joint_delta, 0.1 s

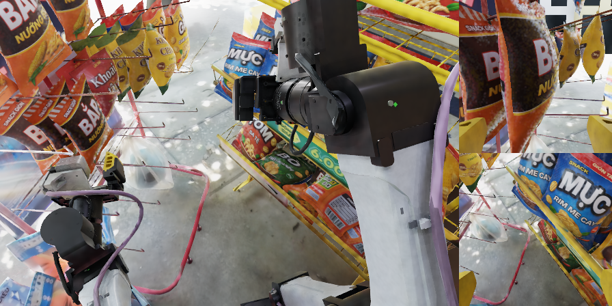R joints 8 70 114 -82 8 11, 252 -140 983, 80 -4 -60, -9 -99 -7, 94. L joints 25 53 19 46 25 -6, 317 222 830, 98 0 17, -1 -100 2, 75. Camera -81 12 1272, 62 -14 -77, -21 -98 1

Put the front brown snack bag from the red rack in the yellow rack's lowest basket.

R501500505509502499500 L543550503614587459499
